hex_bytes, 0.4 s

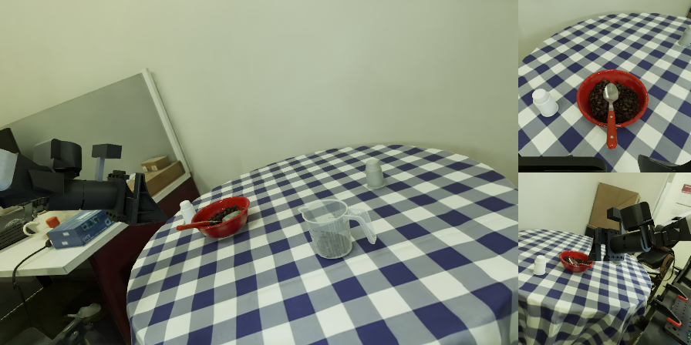R -307 200 539, 57 49 66, 74 4 -67, 74. Camera 334, -9 30 95, 96 29 0

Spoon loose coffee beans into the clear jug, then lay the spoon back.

7FD8008027FB7F57FC002
